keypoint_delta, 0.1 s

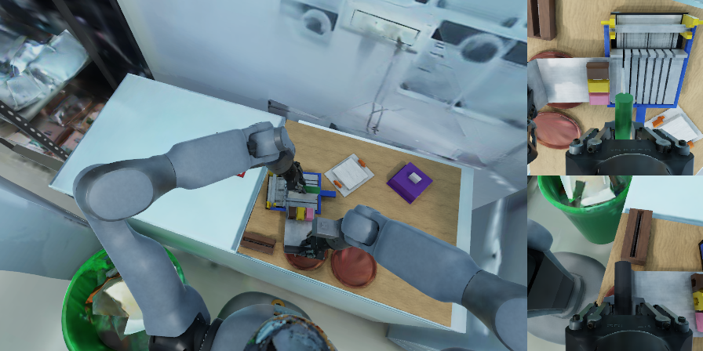R 120 947 167, -39 92 -3, 9 8 99, 24. L 133 872 349, 46 89 -7, 10 2 99, 22. Camera 1068, 0 91 42, 100 0 0

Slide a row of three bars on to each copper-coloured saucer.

R500498498500501526495497478 L500494502498500480503501523
